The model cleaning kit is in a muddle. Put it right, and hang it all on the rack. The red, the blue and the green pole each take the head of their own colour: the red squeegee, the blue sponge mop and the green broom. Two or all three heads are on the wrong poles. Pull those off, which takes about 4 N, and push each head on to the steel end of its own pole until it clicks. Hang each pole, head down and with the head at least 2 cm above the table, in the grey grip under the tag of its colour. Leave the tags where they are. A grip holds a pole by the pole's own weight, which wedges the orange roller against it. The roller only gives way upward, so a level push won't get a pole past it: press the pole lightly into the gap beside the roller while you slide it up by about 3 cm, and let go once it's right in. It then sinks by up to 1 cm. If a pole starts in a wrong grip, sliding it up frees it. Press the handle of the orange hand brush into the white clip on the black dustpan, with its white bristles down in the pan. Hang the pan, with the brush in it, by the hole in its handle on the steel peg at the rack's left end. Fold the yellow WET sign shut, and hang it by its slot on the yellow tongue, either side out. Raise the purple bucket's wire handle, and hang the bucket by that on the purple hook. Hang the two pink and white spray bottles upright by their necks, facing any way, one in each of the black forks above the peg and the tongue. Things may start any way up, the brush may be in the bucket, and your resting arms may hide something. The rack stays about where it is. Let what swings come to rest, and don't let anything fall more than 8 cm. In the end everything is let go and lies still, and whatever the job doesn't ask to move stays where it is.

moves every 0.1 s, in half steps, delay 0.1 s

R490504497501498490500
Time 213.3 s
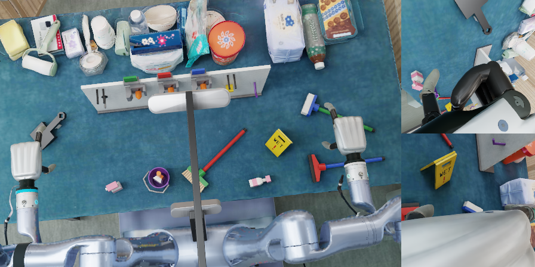C576 R593855341451576543499450587105e617783265 L389856324545575548482455588105e381782246

R480508494500496480500
R457514486500490464493
R441522482501486446493
R428524479502486442492
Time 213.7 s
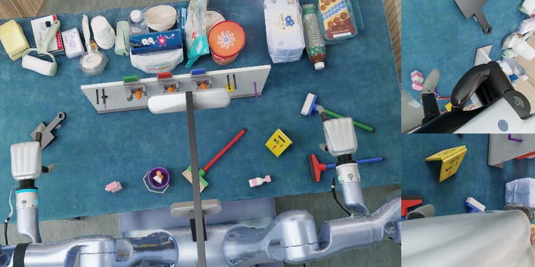C576 R589858339470586542482452586102e617784265 L389856324545575548482455588105e381782246

R424526476500486442500
R426528477500484442494
R426528477500484442500
R424530476500486442494
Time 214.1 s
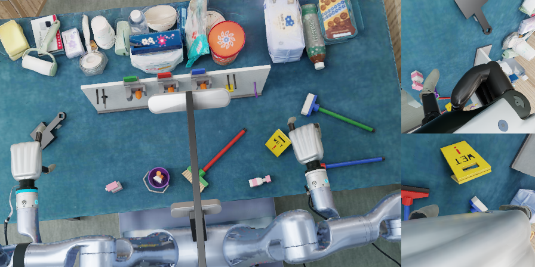C576 R575863335510590542452467581090e615793267 L389856324545575548482455588105e381782246

R424534476500486442495
R432548477499488450500
R440562480500490458500
R461556486499494470500
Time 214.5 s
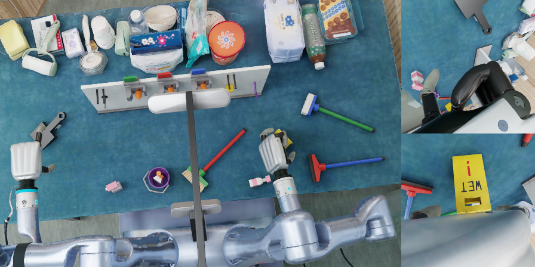C576 R561871331544577546434492575084e608810267 L389856324545575548482455588105e381782246

R475544491499496486500
R490522497501498494500
R496506500
hold
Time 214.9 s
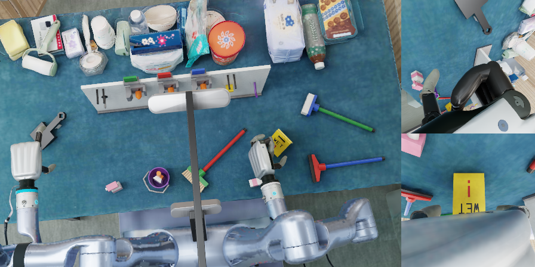C576 R557878329550572547432500574084e602819267 L389856324545575548482455588105e381782246

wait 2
R503508506
R509514511
R515522514500502498493
R518526518500502498493
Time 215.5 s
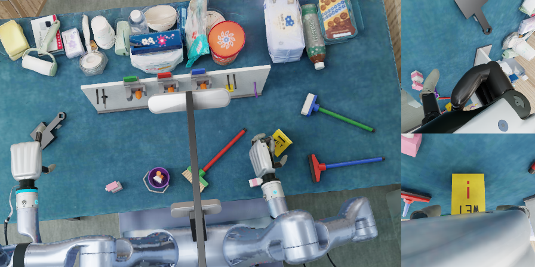C576 R558880330551572547432500574081e602819267 L389856324545575548482455588105e381782246

R513520513500500500493
R507512509500498500495
R504506504500500500460
R502500502500500500460
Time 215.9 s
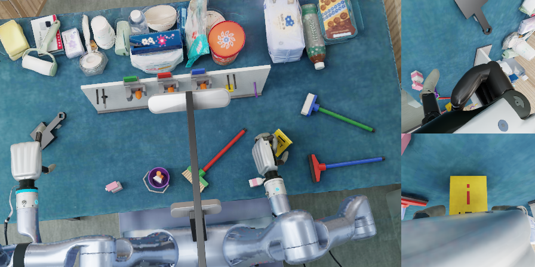C576 R561884333551572547433500574064e601819268 L389856324545575548482455588105e381782246

R500500500500500500460
R500500500500500500460
R500500500500500500460
R500490500
